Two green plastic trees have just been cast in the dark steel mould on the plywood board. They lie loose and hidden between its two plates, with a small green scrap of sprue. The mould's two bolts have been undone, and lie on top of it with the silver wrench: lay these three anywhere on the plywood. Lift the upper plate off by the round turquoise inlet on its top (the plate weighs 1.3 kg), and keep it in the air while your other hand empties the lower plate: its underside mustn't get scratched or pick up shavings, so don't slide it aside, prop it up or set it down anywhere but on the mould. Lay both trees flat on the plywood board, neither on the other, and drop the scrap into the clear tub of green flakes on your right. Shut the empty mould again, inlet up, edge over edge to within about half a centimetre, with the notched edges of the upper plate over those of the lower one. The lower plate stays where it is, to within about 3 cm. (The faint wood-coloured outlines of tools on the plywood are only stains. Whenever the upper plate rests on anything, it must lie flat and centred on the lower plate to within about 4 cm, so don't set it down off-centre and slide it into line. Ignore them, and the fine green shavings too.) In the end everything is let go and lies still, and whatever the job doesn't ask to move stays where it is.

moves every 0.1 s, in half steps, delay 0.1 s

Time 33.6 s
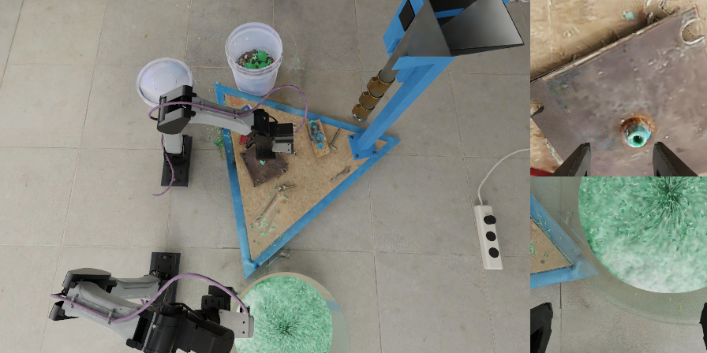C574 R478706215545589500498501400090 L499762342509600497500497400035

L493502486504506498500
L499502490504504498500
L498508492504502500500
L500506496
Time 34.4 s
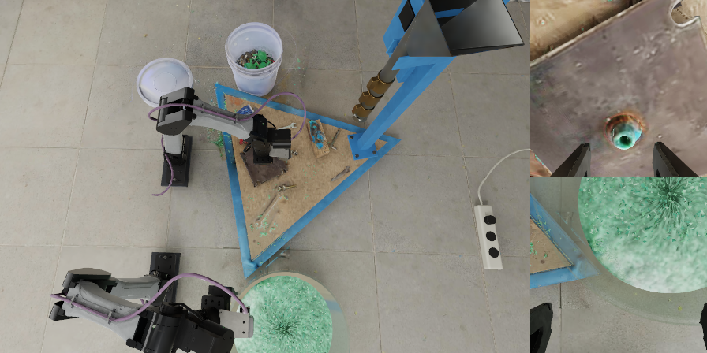C574 R478706215545589500498501400090 L498765340508600498498498400035

hold
hold
hold
hold
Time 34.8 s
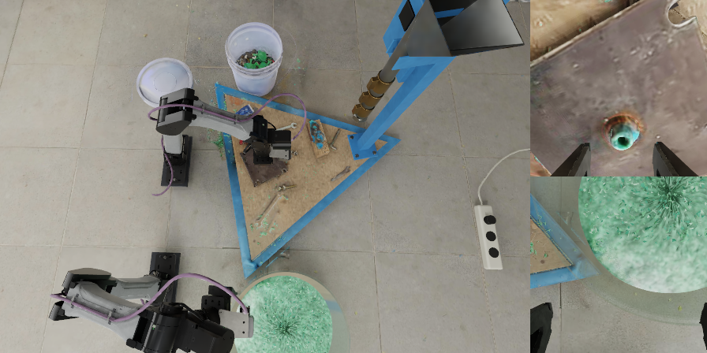C574 R478706215545589500498501400090 L498765340508600499497499400035

hold
hold
hold
hold
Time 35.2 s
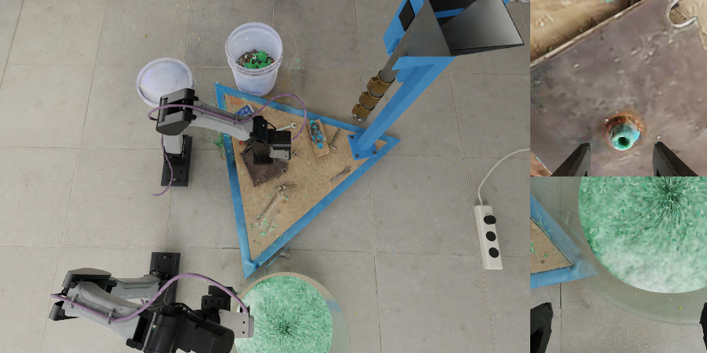C574 R478706215545589500498501400090 L498765340508600499498499400035

L500504500498500502500
L498510500498502504500
L498510498
L498512498498502504500
L498512498498502506500
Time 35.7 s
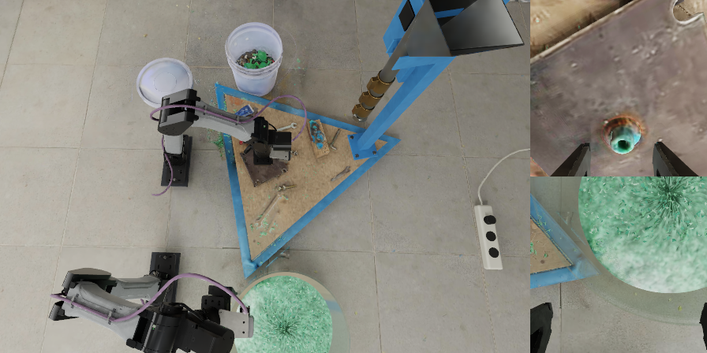C574 R478706215545589500498501400090 L497766340506600499498499400035

L498514500
L496514500500502506500
L498512500500502506500
L498510500
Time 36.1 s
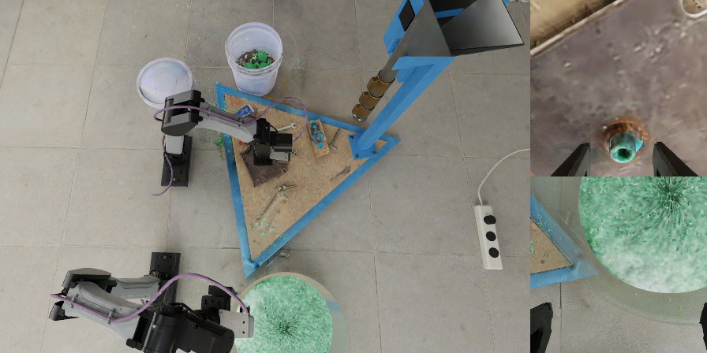C574 R478706215545589500498501400090 L497769340502600499498499400035

L498512498498502506500
L498512498
L498512498498502504500
L496512500498502504500
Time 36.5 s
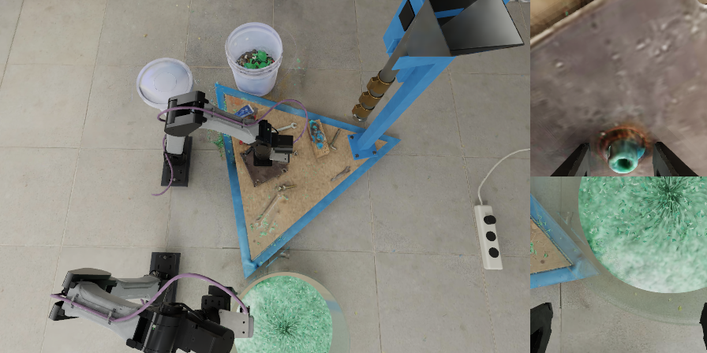C574 R478706215545589500498501400090 L496771340500600499498500400035

L494514500498502506500
L494516500498502508500
L500500500500500500500
hold
hold
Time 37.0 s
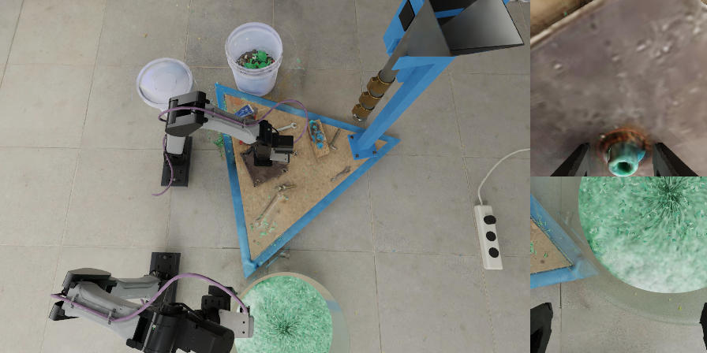C574 R478706215545589500498501400090 L496771340500600500498500400035

hold
L500502500500500500465
L500500500500500500465
L498500502500500500485
L498496502500500500486
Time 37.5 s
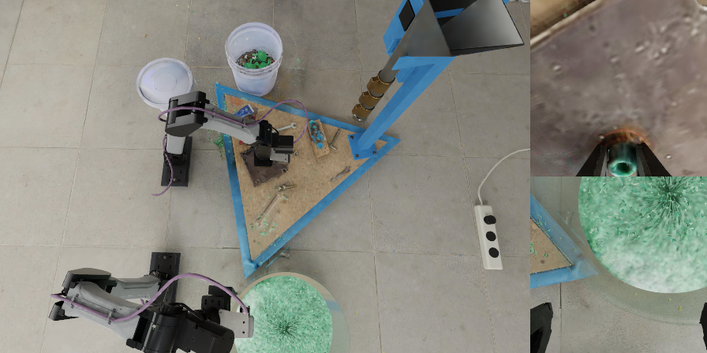C574 R478706215545589500498501400090 L496771340500600499498499400016

L498496502500500500486
L504480502500500496490
L508464500499500490490
L512446501499500484490
L518428501499500480490
L520406501499500480490
L522382501499500480490
L524350501499500484490
L528322502499500486490
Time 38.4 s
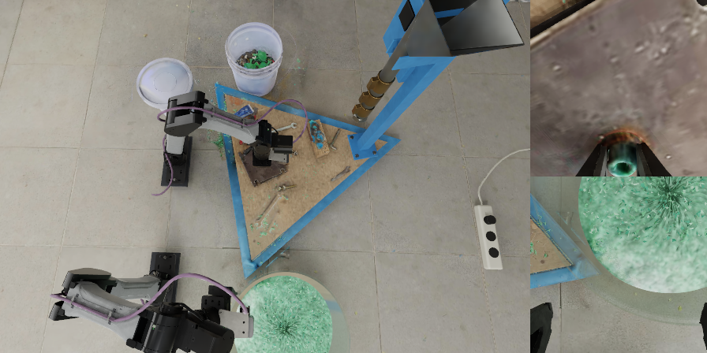C574 R478706215545589500498501400090 L494769340496600500498500400016

L529306510499502484490
L519308519499504488490
L497328544498506492490
L480346567498508498490
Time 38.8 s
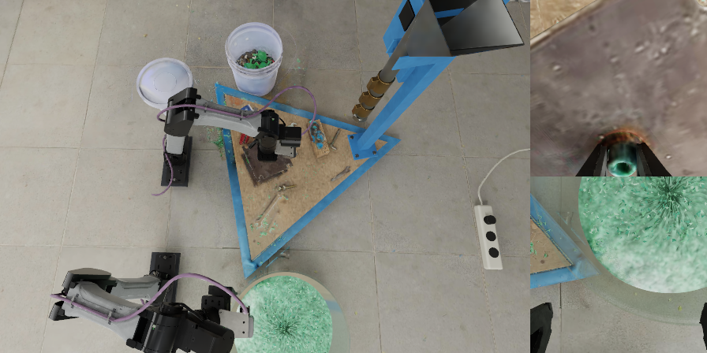C574 R478706215545589500498501400090 L500750341499600499496499400016

L474372599498510500490
L475386617500514498490
L476400625500520494490
L476410625500524492490
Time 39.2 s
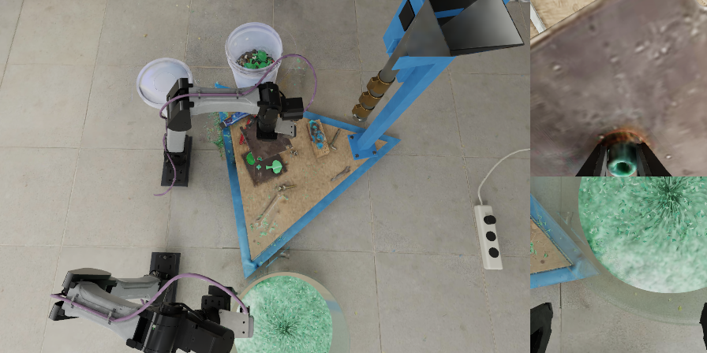C574 R478706215545589500498501400090 L498740358495600498496498400016

L469412620501526490490
L463410616501528490490
L460410598503526488490
L457412584503524490490
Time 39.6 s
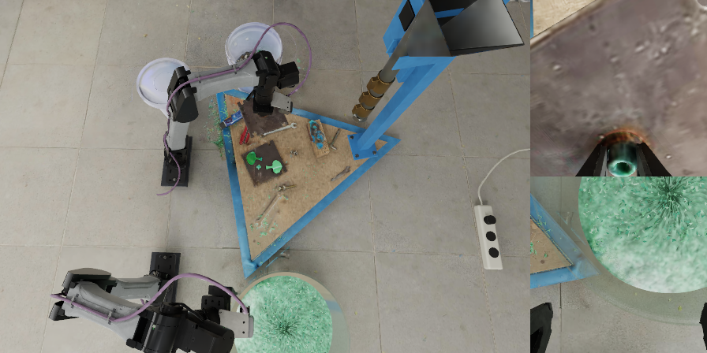C574 R478706215545589500498501400090 L494736379495600498490497401016

L462420558503522490490
L468426538501520490490
L477432517503516488490
L484434503503512488490
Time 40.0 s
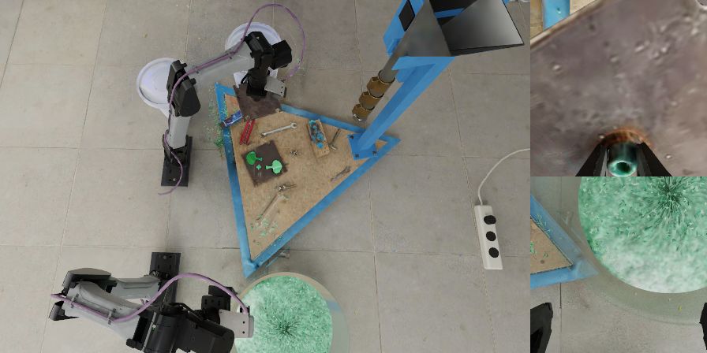C574 R478706215545589500498501400090 L490733388493600498483497402016

L490436497503508488490
L492436496503504486490
L492436498503504486490
L492436498503502486490
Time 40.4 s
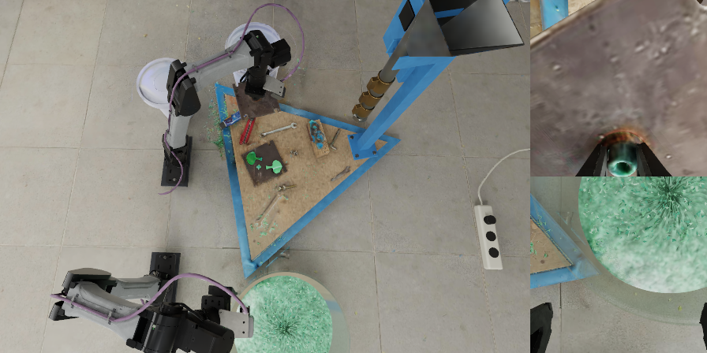C574 R478706215545589500498501400090 L490733388493600497481496402016

L492436498503502486490
L492436496503502486490
R517502509 L492436498503502486490
R535504518 L492436498503502486490
R564508538500500500493 L492436498505502486490
R589510554500500498493 L492436496503502486490
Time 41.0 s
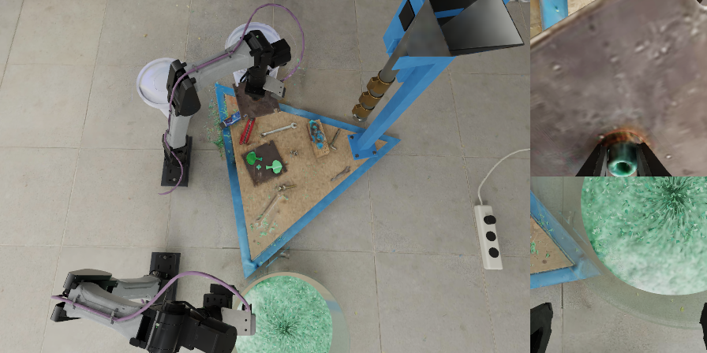C574 R481707218544590502500502400087 L490733388493600497480496402016

R606514575500502494491 L492436498503500486490
R613516585500504492495 L492436498505500486490
R610520599499506490493 L492436498505502486490
R608522605501510490500 L492436498503500486490
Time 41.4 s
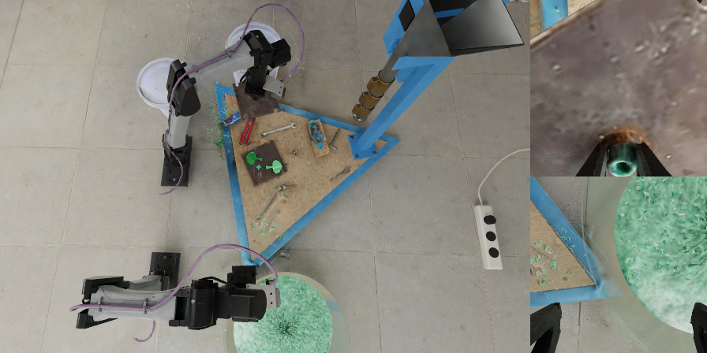C574 R496712234543590505506503400077 L490733388493600497480496402016

R595528612501510490492 L492436498503500486490
R589532614501512490494 L492436498505500486490
R575540619501510490491 L492436496503500486490
R569542624501510490494 L492436498503500486490
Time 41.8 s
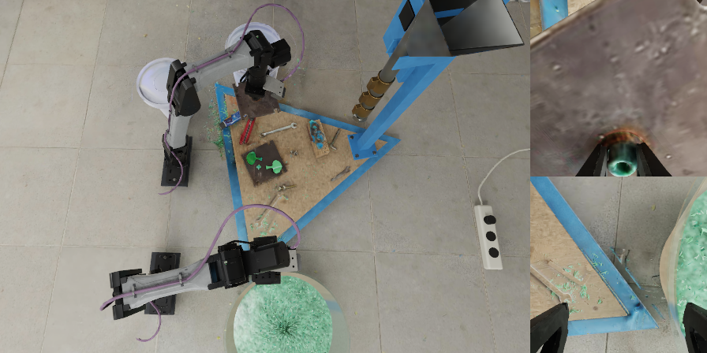C574 R508719254543590505507503400066 L490733388493600497480496402016

R556548628501510490491 L492436498505502486490
R550550629503510488494 L492436496505500486490
R536554628503510488492 L492436498503500486490
R528554630503510488495 L492436498503500486490
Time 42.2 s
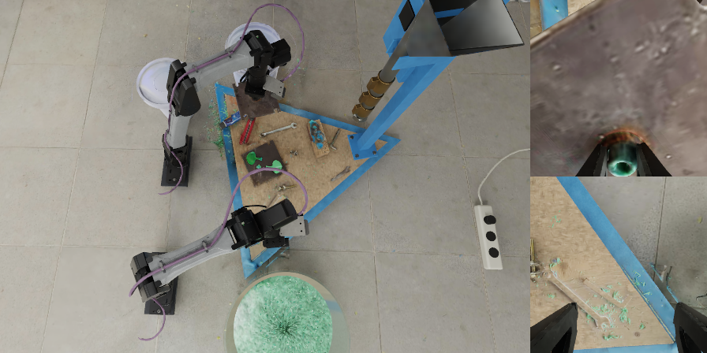C574 R513729277544590506508503400056 L490733388493600497480496402016

R520556631503510488492 L492436498505500486490
R512558633503510488494 L492436496505500486490
R500562630503508488492 L492436496503500486490
R494564628503508488495 L492436498503500486490
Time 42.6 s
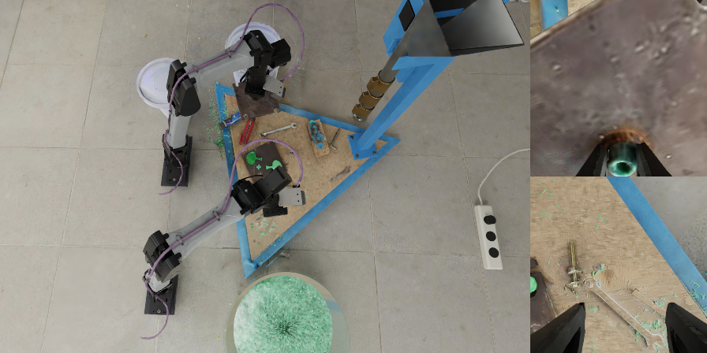C574 R512740299545589507510503401046 L490733388493600497480496402016

R484564625505508488493 L492436498505502486490
R478566625505508488495 L492436496503500486490
R469566616505508488493 L492436496503500486490
R465566612505508486500 L492436498503500486490
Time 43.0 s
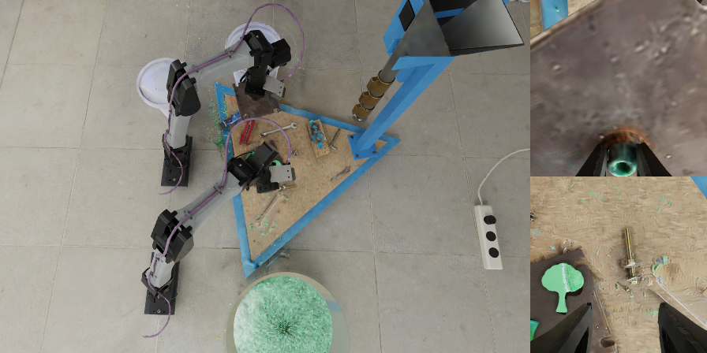C574 R506751320547588510512505401037 L490733388493600497480496402016

R469560588503508488495 L492436498505500486490
R478552571503510488500 L492436498505500486490
R491540544501510490500 L492436498503500486490
R500532526500510492500 L492436498503500486490
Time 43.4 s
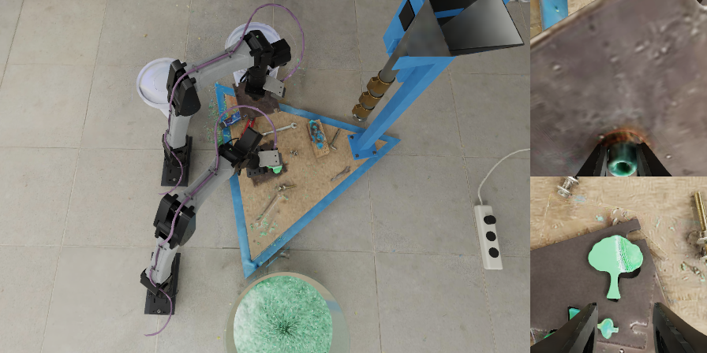C574 R498761334549587511512506401033 L490733388493600497480496402016

R505530514498508494500 L492436498505500486490
R504532508496506494500 L492436496505500486490
R502536506494504496500 L492436498503500486490
R500540504492504498500 L492436498503500486490
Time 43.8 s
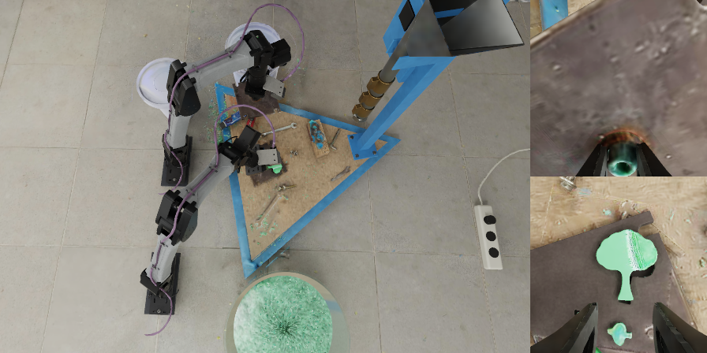C574 R498764335549586510510506401033 L490733388493600497480496402016

R502536498492504498500 L492436498503500486490
R504526498492504496500 L492436496505502486490
R506514498494504494500 L492436498505500486490
R506510498496504494500 L492440496503500488490
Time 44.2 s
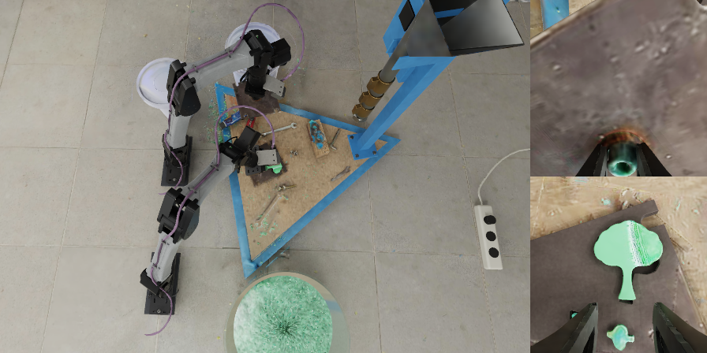C574 R498767335549587509510504401033 L490733388494600498480497402016

R506510498496504496500 L490442495503500488490
R504510498496504496500 L488444495503500488490
R504510498494504496500 L488446493503500490490
R504510498494502496500 L486446493503500490490
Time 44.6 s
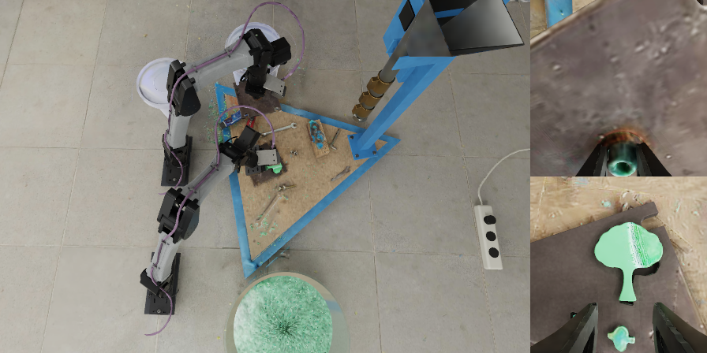C574 R498767335549587509510505401033 L490732388494600498480497402016

R504510498494502496500 L486446493503500490490
R502512496494502496500 L486446493503502490490
R502512496494502496500 L486446493503500490490
R502512496494502496500 L488446493503500490490
R502512496494502496500 L486446493503500490490
R502512496494502496500 L486446493503500490490
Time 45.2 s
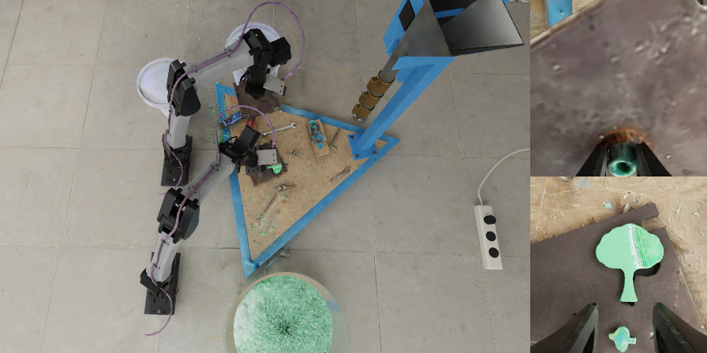C574 R498767336550586509510505401033 L490732388494600498480497402016

R502514496494502498500 L486446493503500490490
R502514496 L488446493503500490490
R502510498 L488446493503500490490
L486450493502500492490
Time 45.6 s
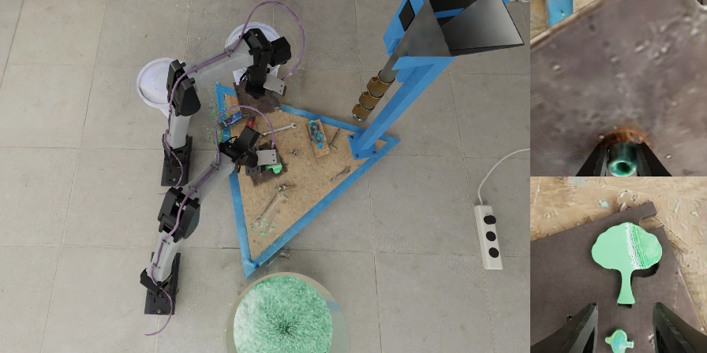C574 R498769335550586507509502400033 L491731389495600499480498402016

L485454491500502492490
R502496500 L483456491500500494490
L485456491500500494490
L485456491500500494490
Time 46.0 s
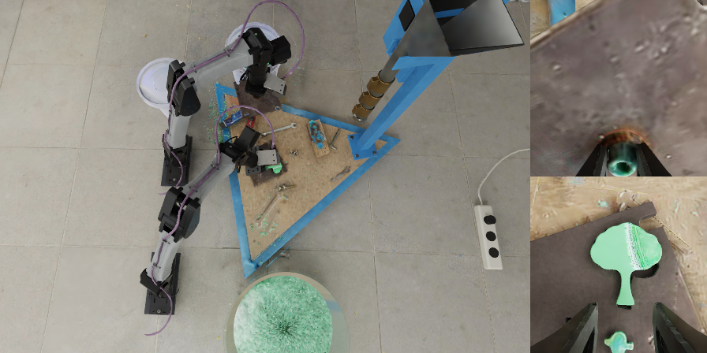C574 R499768335551586507509502400033 L491731389496600498480498402016

L485456491500500494490
L483456491500500494490
L483456491500500494490
R504500500500502498500 L483458491500500494490
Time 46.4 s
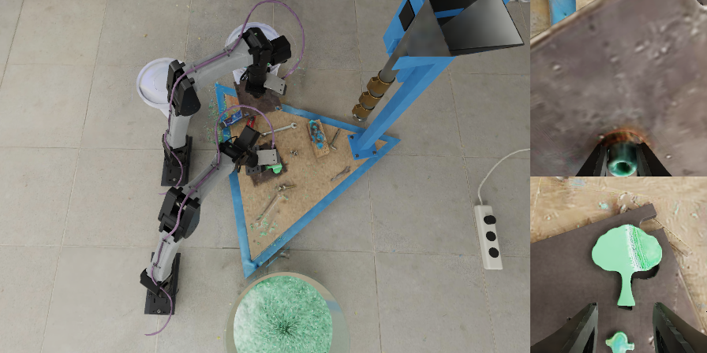C574 R499768335551586507509503400033 L491731389496600498480498402016

R510498505 L483458491500500494490
R510498505500500496500 L483458491500500494490
R510502505 L483458491500500494490
R508506498 L483458491500502494490
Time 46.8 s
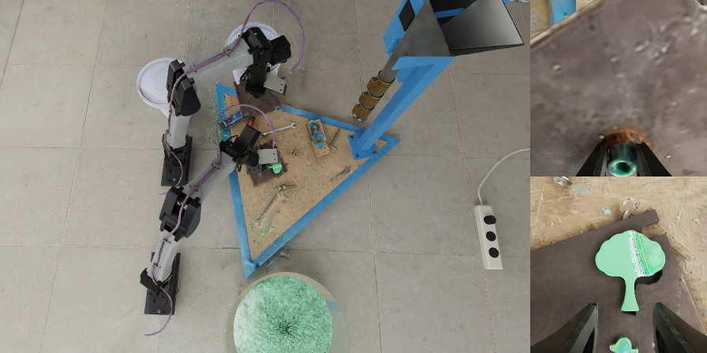C574 R500768336552585507508503400033 L491731389496600498480497402016

R506512498 L485458491
R506518498498500500500 L483462489
R504520498 L483468487
R502524496496500502500 L483474487
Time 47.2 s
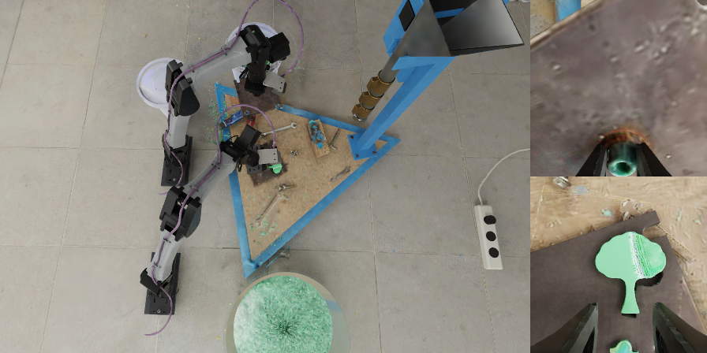C574 R500770336552585506508502400033 L491729389498600499480499402016

R502520496 L483476487
R504514498498500500500 L483476489
R504514498498498500500 L485476489
R502518496496498502500 L485476489
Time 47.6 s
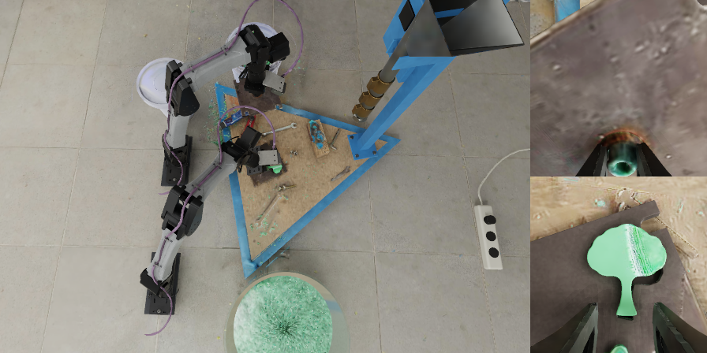C574 R500773335551586504508500400033 L491729389498600499480499402016

R502516498 L485476489
R502516498 L485476489
R502516496498500502500 L485476489
R502514496 L485478489
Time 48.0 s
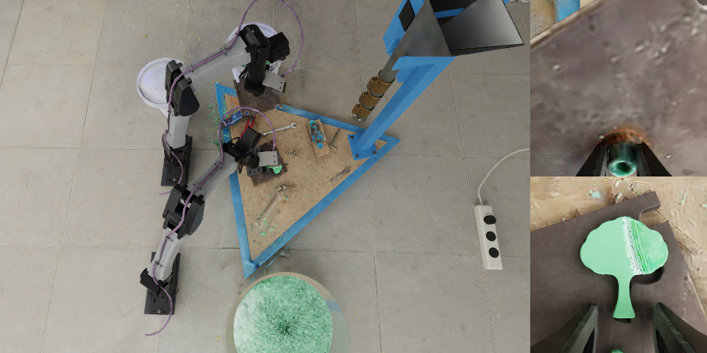C574 R499775335550586503508499400033 L491728389499600499479499402016

R502518496498500502500 L483482489
R500524494496498502500 L483492489
R500528494 L485500491496500506490
R498532492494498504500 L487506491496498508490
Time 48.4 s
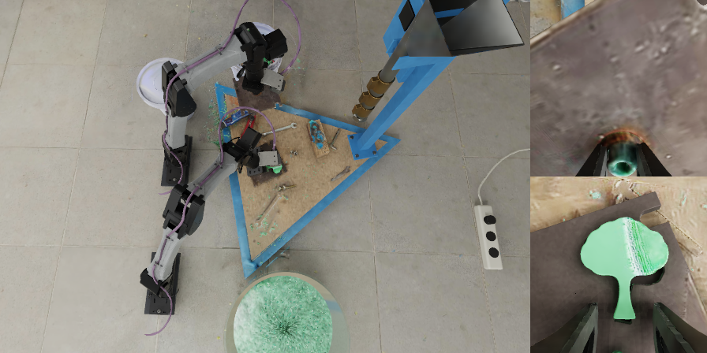C574 R500775335551586503508499400033 L490725388501600500479501402016

R497538490494498506500 L490508493496498508490
R500500500500500500500 L490508495498498506490
R500500500 L490508495498498506490
L490508495498500506490
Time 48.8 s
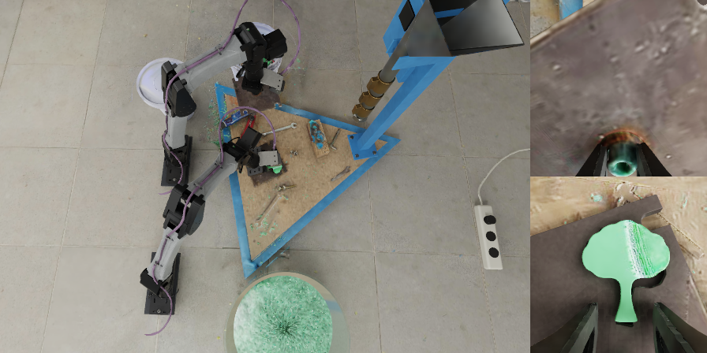C574 R500774336551586503508499400033 L490725388501600500479500402016

L490508495496500506490
R498508498 L490508495498498506490
R498514496498500502500 L490508495498498508490
R498514496498500502467 L490508495498498508490
R498514498498500502467 L490508495498500508490
R498514496496500502486 L490508495498500508490
R498514496498500502488 L490508495498498508490
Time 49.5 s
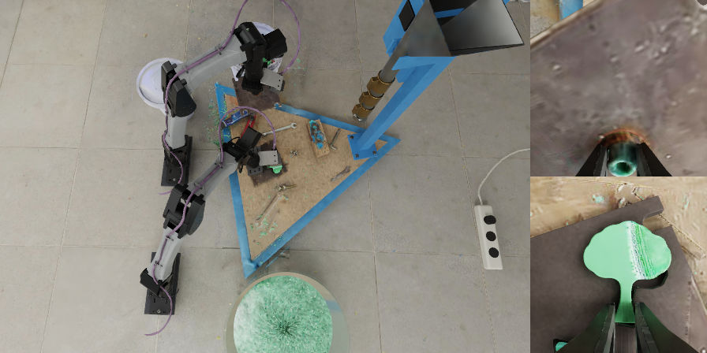C574 R500774336552586503508499400012 L490725388501600500479500402016

R496514494498500502488 L490508495498498508490
R494514494498500504488 L490508493498498508490
R496494498500500502490 L490508495498500508490
R500474500504500498490 L490508495498500508490
R504444500508500494490 L490508495498500508490
R510414503514500493490 L490508493498498508490
R521404485517500491490 L490508495498498508490
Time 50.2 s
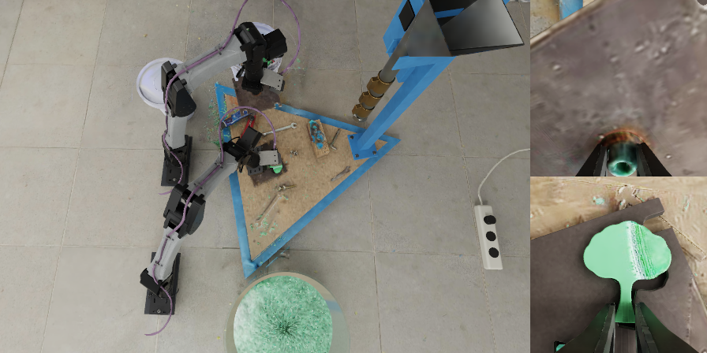C574 R500774336552585504508499400012 L490725388501600500479500402016

R532398468517500489490 L490508495496498508490
R544420433515498491490 L490508495498500508490
R558444405512498493490 L490508495498500508490
R560466377508496494490 L490508493496500508490
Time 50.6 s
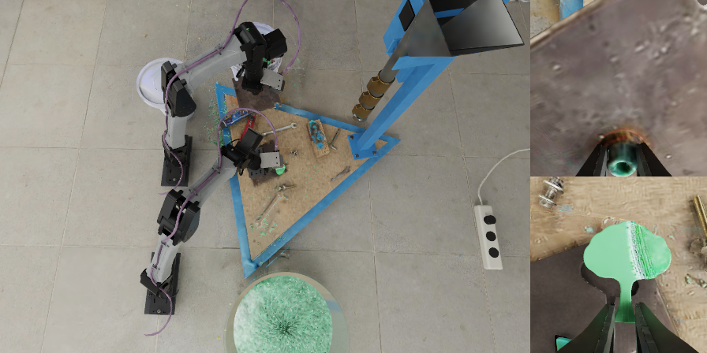C574 R506765323554584504505502400012 L490725388501600500479501402016

R556470373510494493490 L490508493496498508490
R539470386513490491490 L490508493496498508490
R530468404513488487490 L490508493496498508490
R520480435513486489490 L490510493496500508490
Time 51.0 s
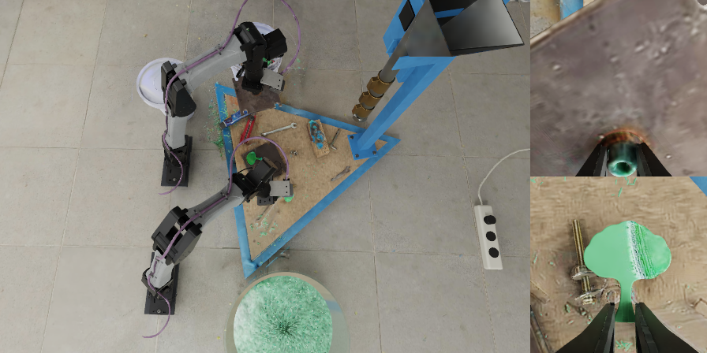C574 R511767301554584501502500400012 L490724388502600500479501402016

R513494459508486493490 L490510493496500508490
R505514488506488498490 L490508493496500508490
R498528500504490502490 L490508493496498508490
R496532504504492504490 L490508493496498508490
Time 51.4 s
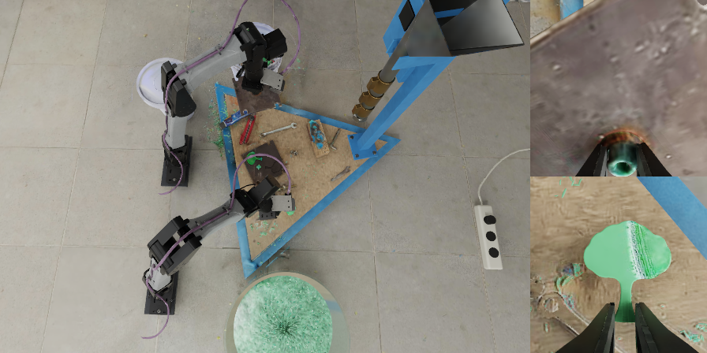C574 R512770295554584502505500400012 L490724388502600500479501402016

R492544502500492508490 L490510493496500508490
R486550497497492510490 L490510493496500508490
R486546497497494510490 L490510493496500508490
R486540497500494508490 L490510493496498508490
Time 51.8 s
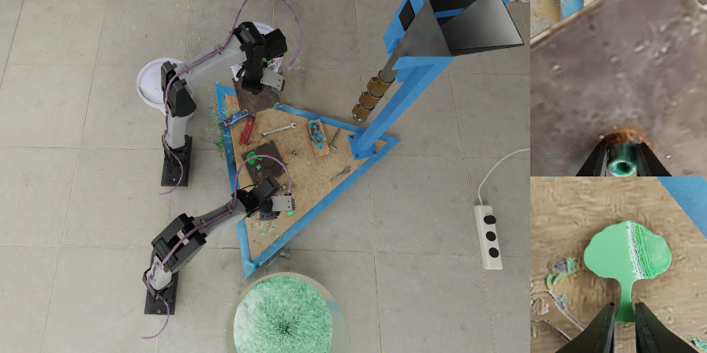C574 R511776294551586501506497400012 L490724388502600500479501402016

R486538497500496508490 L488510493496498508490
R486534497500496508520 L490510493496500508490
R484532495499496510520 L490510493496500508490
R484532493499496510517 L488510493496500508490
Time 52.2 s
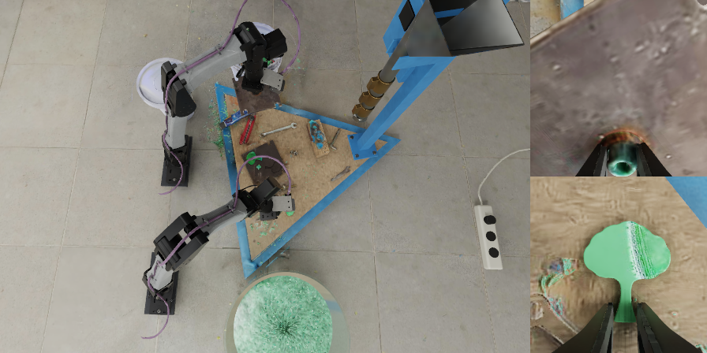C574 R512776294553585501506497400030 L490724388502600500479501402016

R482532493499494512500 L490510493496498508490
R480532495499494512500 L490510493496498508490
R480532495499494512500 L490510493496500508490
R480532495499494512500 L490510493496500508490
R480532495499494512500 L490510493496500508490
R480532495499494512500 L490510493496498508490
R480532497499494510500 L488510493496498508490
R478530497499496510500 L490510493496500508490
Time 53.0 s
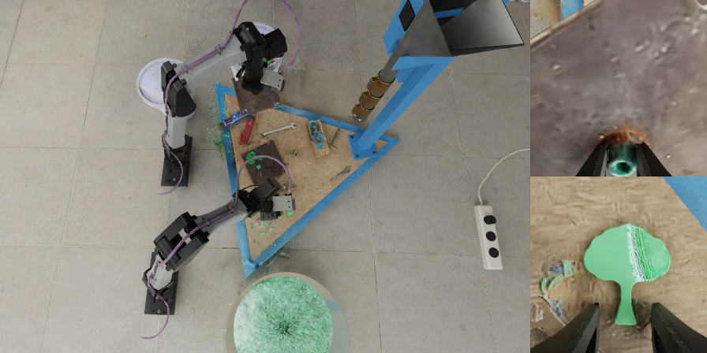C574 R512776295553585502507498400031 L490724388502600500479501402016

R478530493497496512500 L490510493496500508490
R477530491497496512500 L490510493496500508490
R477530491495498512500 L490510493496498508490
R480510495500498508500 L490510493496498508490
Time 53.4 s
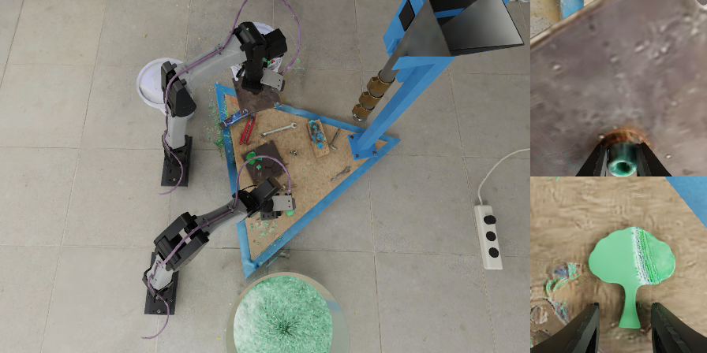C574 R513777295554584503507499400031 L490724388502600500479501402016

R484490497502498506500 L488510493496500508490
R490454501508498498500 L490510493496500508490
R498418508513498491500 L490510493496500508490
R498396526515496487500 L490510493496498508490
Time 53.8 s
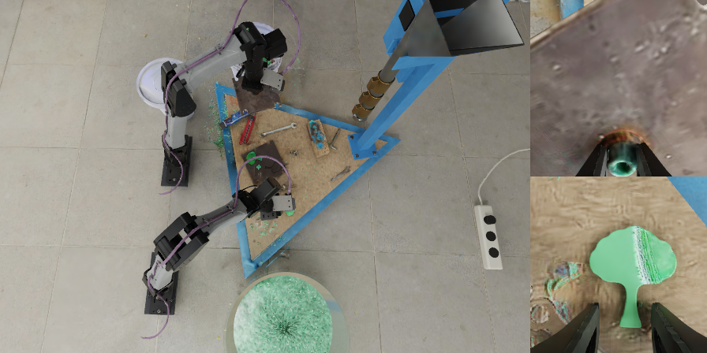C574 R511776295552586504508500400031 L490724388502600500479501402016

R509376545517498481500 L490510493496498508490
R509384579517496479500 L490510493496498508490
R503396612517496481500 L490510493496500508490
R488416638513494483500 L490510493496500508490
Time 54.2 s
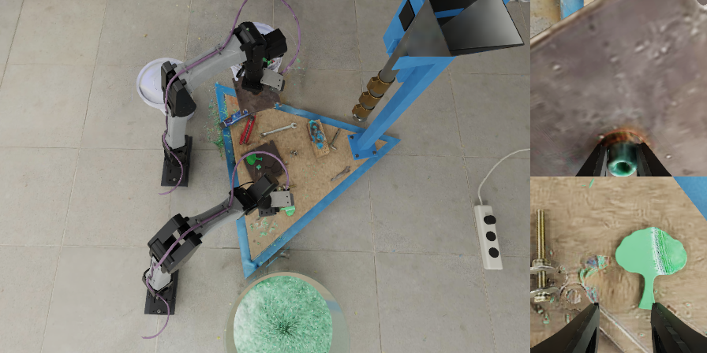C574 R510767304554584510513504401031 L490724388502600500479501402016

R475444645509496487500 L490510493496500508490
R458472638502500492500 L490510493496500508490
R448478629500502492500 L488510493496500508490
R449472609501504490500 L490510493496500508490
